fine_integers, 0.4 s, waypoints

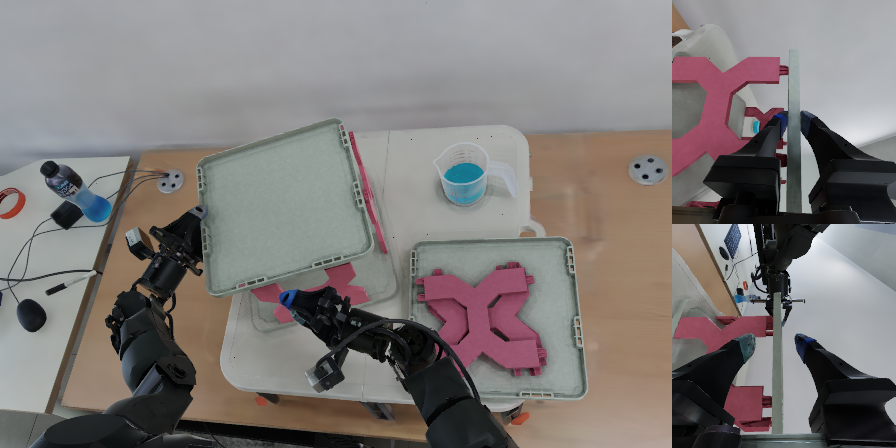R 273 99 200, 27 96 1, 0 -1 100, 48. L 429 277 199, 94 -35 0, 0 -1 100, 14. Camera -3 -203 993, 44 27 -86, 14 -96 -23
27317,9949,20019,2862,20670,20846,4810,42866,27709,19858,13624,9412,9476,1359

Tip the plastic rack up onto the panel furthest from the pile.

28756,10054,19953,2704,20852,20818,4748,42806,27731,19827,13596,9427,9470,0
